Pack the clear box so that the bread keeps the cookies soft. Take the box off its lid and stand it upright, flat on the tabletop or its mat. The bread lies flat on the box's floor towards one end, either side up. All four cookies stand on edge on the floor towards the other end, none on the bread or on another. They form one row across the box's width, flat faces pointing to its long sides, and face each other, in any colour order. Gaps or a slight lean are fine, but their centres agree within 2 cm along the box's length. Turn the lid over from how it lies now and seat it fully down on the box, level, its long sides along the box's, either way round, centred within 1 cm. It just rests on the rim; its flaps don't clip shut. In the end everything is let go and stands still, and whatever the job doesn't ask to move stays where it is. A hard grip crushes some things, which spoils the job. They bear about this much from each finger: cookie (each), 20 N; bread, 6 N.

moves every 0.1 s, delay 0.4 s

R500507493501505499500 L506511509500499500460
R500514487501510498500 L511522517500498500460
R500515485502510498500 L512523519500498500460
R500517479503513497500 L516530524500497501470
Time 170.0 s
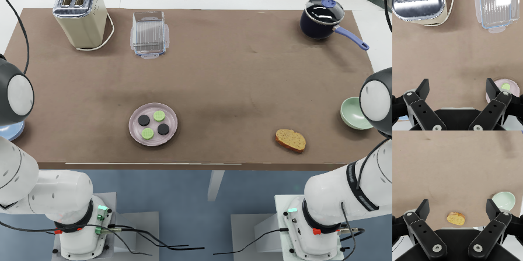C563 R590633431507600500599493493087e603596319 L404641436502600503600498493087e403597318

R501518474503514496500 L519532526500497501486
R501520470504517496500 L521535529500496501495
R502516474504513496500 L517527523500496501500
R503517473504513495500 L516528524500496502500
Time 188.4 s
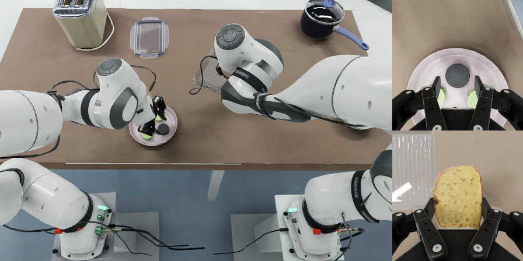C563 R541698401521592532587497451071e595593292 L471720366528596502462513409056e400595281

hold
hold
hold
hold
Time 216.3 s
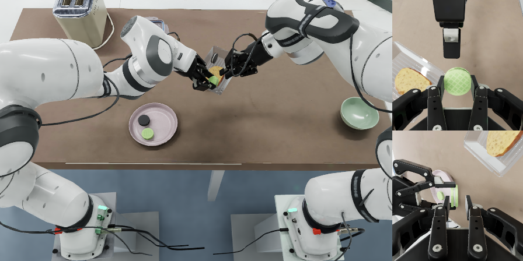C563 R526684398429570494570571505028e600592296 L518692396568573506510499400043e414595305

L503503506
L503503506
L502503506
L502504506
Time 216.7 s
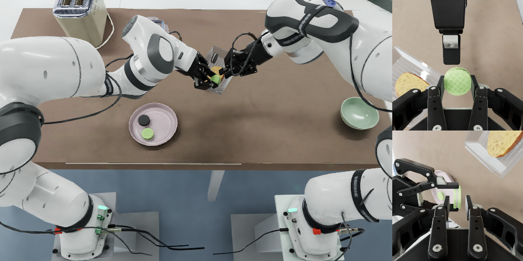C563 R526684399429570494570571505028e600592296 L520691397569572506508500400043e415595307

L501503505
L501502504
L501500502
hold
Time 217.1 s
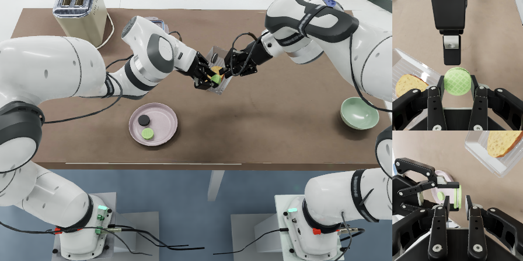C563 R526684399429570494570571505028e600592296 L520692397571571506508500400043e415595307

hold
hold
hold
hold
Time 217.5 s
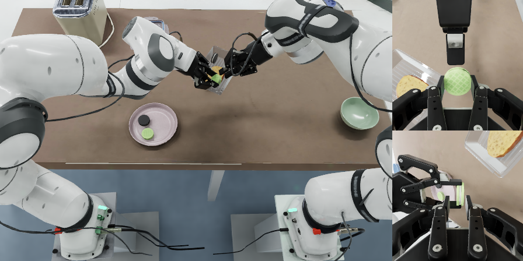C563 R526684399429570494570571505028e600592296 L521692399571570506507501400043e416596309

hold
hold
hold
hold
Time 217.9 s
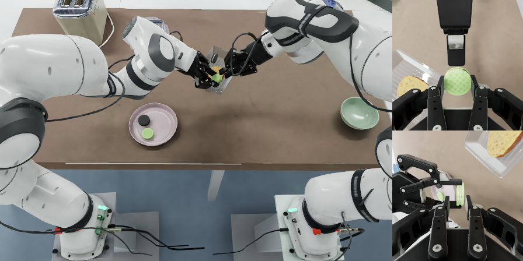C563 R526684399429570494570571505028e600592296 L521692399571570506507501400043e416596309

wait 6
R496505499
R492511499
R489515499
R488517500
R491514501
R495509501
R497504501
R498502501
R498501501
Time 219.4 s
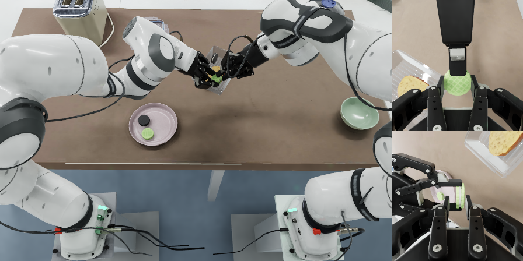C563 R523688398429570493570571504028e600592298 L521692399571570506507501400043e416596309

R498501501
R499501500502500500485
R500502499502500500485
R501502499501500500486
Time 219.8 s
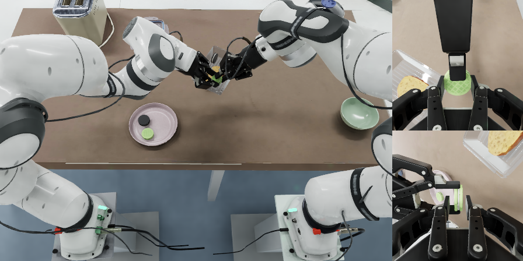C563 R522688398429570493570571504028e599592299 L521692399571570506507501400043e416596309

R500500498
L501500500499500500512
L501499501499500500512
L497495500499500500512
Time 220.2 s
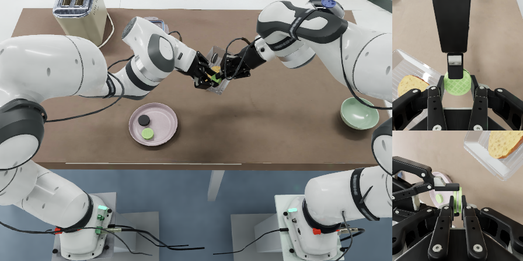C563 R522689399429570495570571505013e599592299 L520692398571570506508502400043e415595308

L493491500
L483482499
L474474497
R503501509499503495500 L462485491501504505500
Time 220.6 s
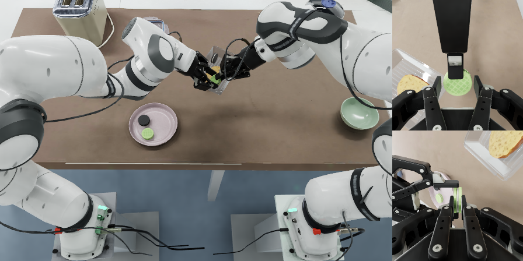C563 R522689398429570494570571505013e600592299 L520692398571570506508501400055e415595308

R504504518499506491500 L453499486502506510500
R503504518498506491500 L460508485502506511500
R501504523497508489500 L460515483502507512500
R499506528496508487500 L459518482503508514500
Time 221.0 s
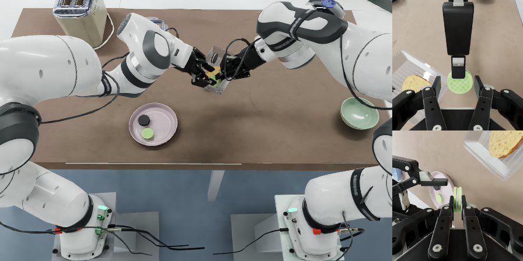C563 R522689399429570495570571505013e600592299 L517687399572569507508502400055e413595305

R499508534495510485500 L454521481503509515500
R497507530496508488500 L462516485502508512500
R496507532496508489500 L460515484502508512500
R498508534496508488500 L458515483503509513500
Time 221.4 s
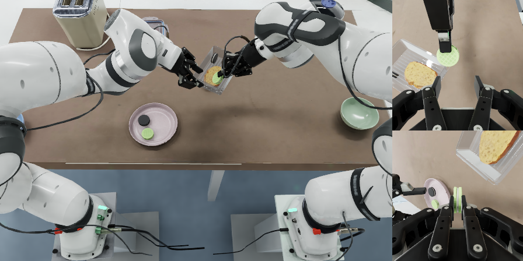C563 R524690403435576500576565500013e599593300 L505689395564576506502506400055e410594298

R500509537495510486500 L453517482504510515500
R498506532496508489500 L461513485503508512500
R498506533496509489500 L459513484504508512500
R499507535496509488500 L457515483504509513500
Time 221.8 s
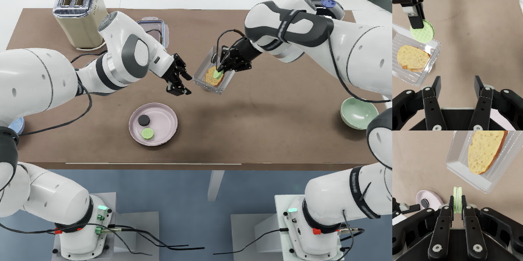C563 R525692410445584503583555492013e598593305 L495694391555583504494509401055e408594293

R500508538496511487500 L452517481504510515500
R498506533497509490500 L461513484503509512500
R497506534497509490500 L460513484504509512500
R499507535497509488500 L458514483505511513500
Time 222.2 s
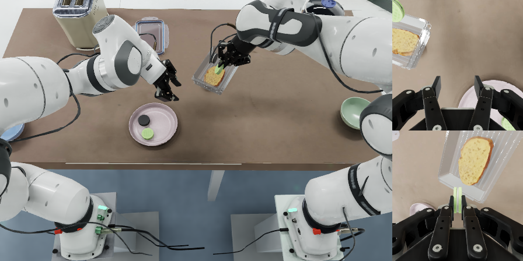C563 R526694417456590504588544484013e597594311 L484699388545589504486511402055e406594288

R499507537496510486500 L453517482505512515500
R498505530496509489500 L461513484504510513500
R499506532496509489500 L461514484504510513500
R502507535496510488500 L460516484504511513500
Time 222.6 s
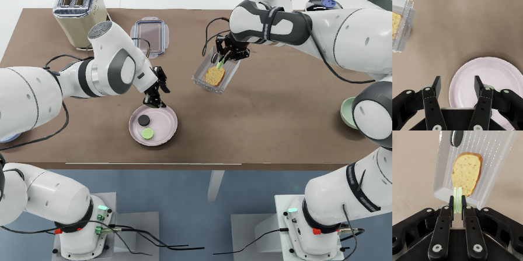C563 R527695425466594506591534476013e596596318 L474703384535594504479512403055e405594283

R504507538496511486500 L456520483505512515500
R502505533497510489500 L464515486504510512500
R503510539497511487500 L473523490504509509500
R505514544496513484500 L480531495504507507500
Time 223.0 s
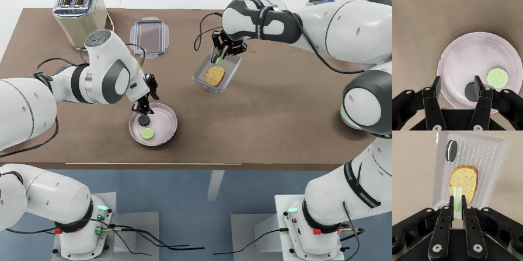C563 R527697431476597506592525470013e595599325 L464708380526597505472513405055e404595278

R505512538497511486500 L486527498503506505500
R502520532498509490500 L491519499502506504500
R502528525499507493500 L496511502501505503500
R505522518499506494500 L499506504500505502500
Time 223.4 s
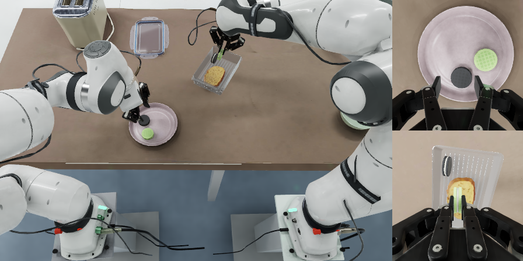C563 R528699438487599505591514462013e592603333 L455714376517598506465512407055e404596274

R505513514500505495500 L500504504500505502500
R504512513500504496500 L500504504500505502500
R505515512500504497500 L500504504500504502500
R505515511500504497500 L501504504
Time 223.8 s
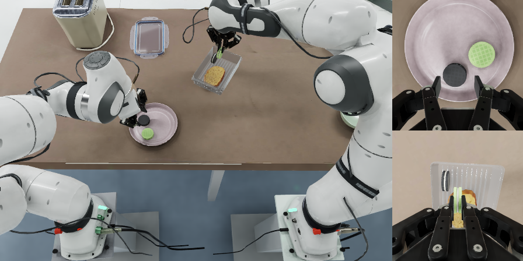C563 R528706444496600502590504456013e589609341 L453719374515599508464513408055e404596274

R505517512500504497500 L502502503
R504517512501504497500 L503500503
R503516512501503497500 L503498502
R503515512501503497500 L502498502
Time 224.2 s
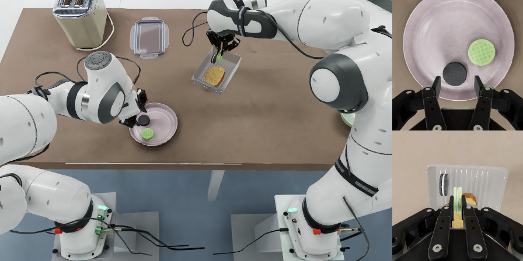C563 R528709444497600501590503456013e588611344 L452720375513599509461513409055e404596275

R504512512502503497500 L501498501
R504510513502504497500
R504510512502504497500
R504511512501504497500
